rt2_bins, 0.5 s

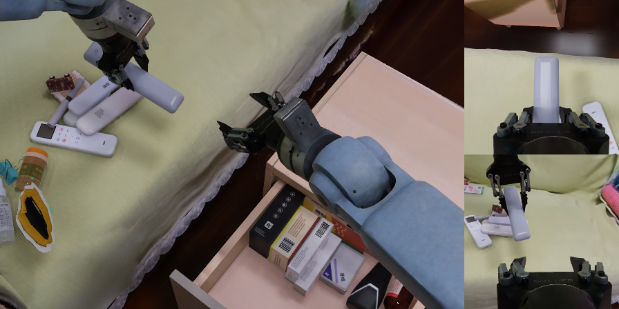R 594 40 157, 53 66 -53, 83 -52 18, 70. L 628 232 125, 19 -8 -98, -94 26 -20, 40. Camera 68 -113 958, 48 15 -87, 29 -96 0

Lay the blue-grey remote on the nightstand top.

0 135 169 118 127 112 148 85 135 83 131 140 116 103 255
